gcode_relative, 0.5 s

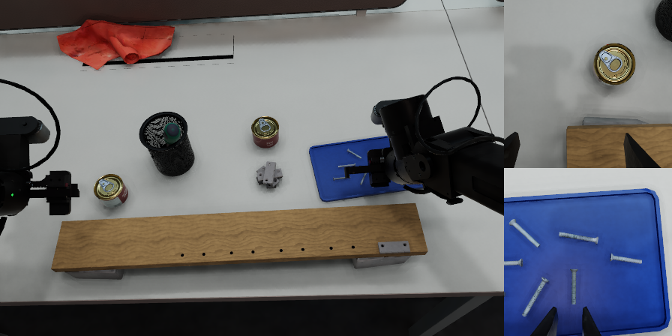R 393 -192 46, 49 3 -87, 8 -100 1, 17. L 292 352 143, 48 0 -88, 1 -100 1, 66. Camera -3 -10 691, 53 7 -85, 3 -100 -7

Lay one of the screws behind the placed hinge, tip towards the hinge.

T1 G91 G1 X13.5 Y-0.1 Z-24.6 A0.0 B0.0 C-1.0 S15.6
T2 G91 G1 X0.0 Y0.0 Z0.0 A0.0 B0.0 C0.0 S66.5
